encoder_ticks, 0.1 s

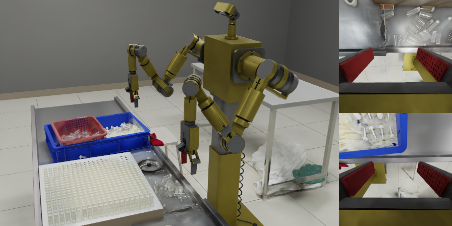R joints -59 83 -109 115 25 -142 -147, 408 -435 155, -2 -2 -100, 0 -100 2, 83. L joints -121 -84 107 -117 -25 142 -33, 407 431 156, 0 -2 -100, 2 -100 2, 83. Camera 941 1679 894, -32 -88 -34, -94 34 0
1379,2991,808,3359,2336,428,379,83,673,1095,3265,721,1765,3668,1671,83

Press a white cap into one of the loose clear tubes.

1389,2995,802,3342,2333,435,381,79,672,1097,3274,722,1756,3664,1694,83
